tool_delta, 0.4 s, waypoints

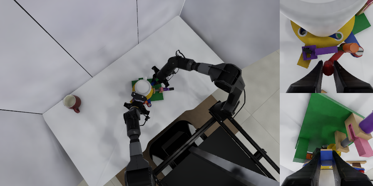R 92 932 254, -43 86 -28, 57 1 -82, 18. L -8 910 108, 13 93 35, 94 0 -35, 18. Camera 1022, 0 98 20, 100 0 0

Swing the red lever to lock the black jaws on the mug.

R500500500500500501486 L511496503492501518485
